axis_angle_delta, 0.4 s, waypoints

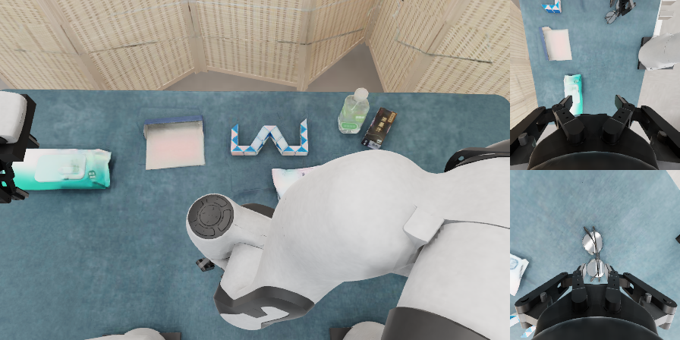R 227 60 48, 2 -1 -100, -63 77 -2, 40. L 324 382 323, 1 0 -100, -100 0 -1, 85. Camera 67 0 903, 39 -1 -92, -3 -100 0

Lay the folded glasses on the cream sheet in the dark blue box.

right position: 0.1 0.9 -2.1; rotation: 0.22 0.72 -0.66 2.2; gripper: 4.0
left position: 0.0 0.0 0.0; rotation: -0.38 0.90 -0.23 0.1
